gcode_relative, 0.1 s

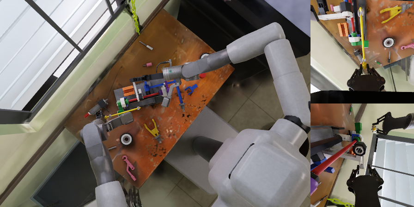R 544 -10 174, 69 69 -24, 5 29 96, 33. L 540 203 180, 18 -15 -97, -80 56 -23, 16. Camera 368 78 1330, 3 -6 -100, -78 -62 1

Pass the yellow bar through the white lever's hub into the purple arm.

T1 G91 G1 X0.0 Y0.0 Z0.0 A0.0 B0.0 C0.0 S31.7
T2 G91 G1 X10.0 Y-4.1 Z-2.9 A0.2 B-0.2 C-0.8 S0.0
